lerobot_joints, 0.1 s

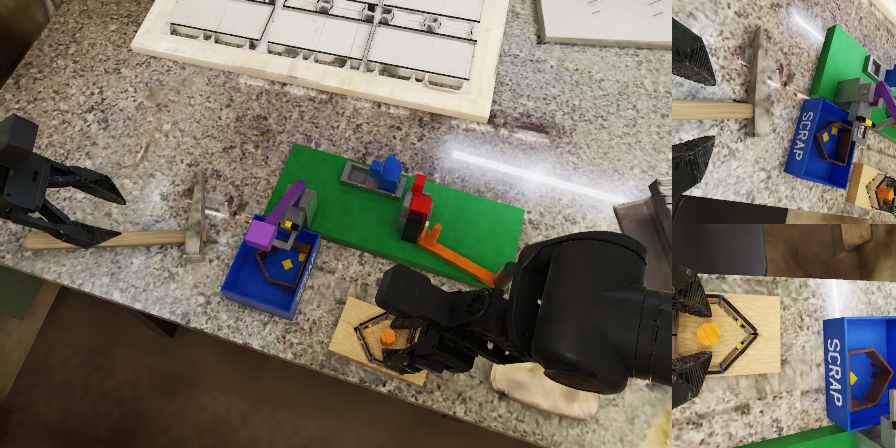R joints 84 -148 -62 -113 -78 38 1, 355 10 43, 4 43 -90, 100 -9 0, 33. L joints -18 82 -36 -76 36 -9 -66, 407 450 95, 20 -60 -77, -95 -30 -2, 48. Camera 168 42 796, 41 12 -90, 27 -96 0
{"right_j1.pos": 83.6, "right_j2.pos": -148.0, "right_j3.pos": -62.1, "right_j4.pos": -113.3, "right_j5.pos": -78.1, "right_j6.pos": 38.0, "right_j7.pos": 1.4, "right_grip.pos": 35, "left_j1.pos": -18.5, "left_j2.pos": 82.2, "left_j3.pos": -35.7, "left_j4.pos": -76.3, "left_j5.pos": 36.1, "left_j6.pos": -9.2, "left_j7.pos": -66.0, "left_grip.pos": 51}

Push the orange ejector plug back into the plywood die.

{"right_j1.pos": 83.6, "right_j2.pos": -147.8, "right_j3.pos": -62.3, "right_j4.pos": -113.7, "right_j5.pos": -78.3, "right_j6.pos": 37.9, "right_j7.pos": 1.0, "right_grip.pos": 35, "left_j1.pos": -18.5, "left_j2.pos": 82.2, "left_j3.pos": -35.7, "left_j4.pos": -76.3, "left_j5.pos": 36.1, "left_j6.pos": -9.2, "left_j7.pos": -66.0, "left_grip.pos": 52}
